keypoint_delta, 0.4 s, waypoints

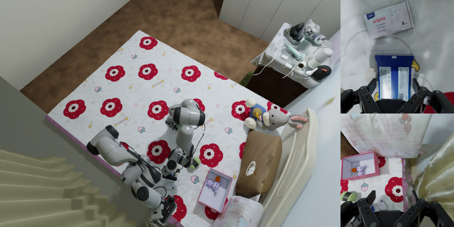R -3 1297 -97, 39 88 -29, -61 1 -80, 90. L 11 1708 194, 0 100 0, -98 0 22, 89. Camera 1729, 0 91 41, 100 0 0

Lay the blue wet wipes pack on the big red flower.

L499501498540501494462500512
